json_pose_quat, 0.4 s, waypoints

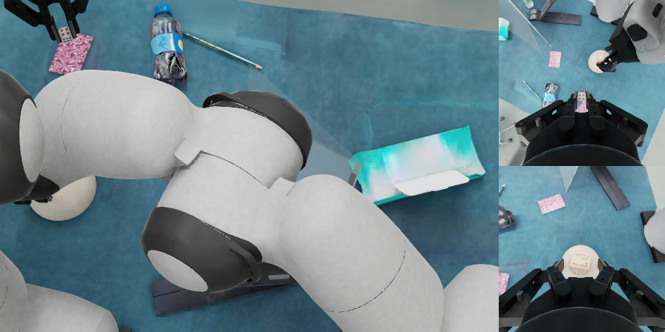R 283 316 70, -5 -41 -91, -99 10 1, 72. L 463 293 218, -27 -12 -95, -40 91 0, 16. Camera -113 -34 1219, 35 3 -93, 8 -100 0
{"right": {"position": [0.283, 0.316, 0.070], "rotation": [0.161, 0.655, -0.725, 0.140], "gripper": 0.072}, "left": {"position": [0.463, 0.293, 0.218], "rotation": [0.147, 0.204, -0.967, 0.032], "gripper": 0.016}}

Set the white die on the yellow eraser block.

{"right": {"position": [0.284, 0.314, 0.076], "rotation": [0.159, 0.655, -0.725, 0.142]}, "left": {"position": [0.463, 0.293, 0.219], "rotation": [0.146, 0.197, -0.969, 0.030], "gripper": 0.000}}
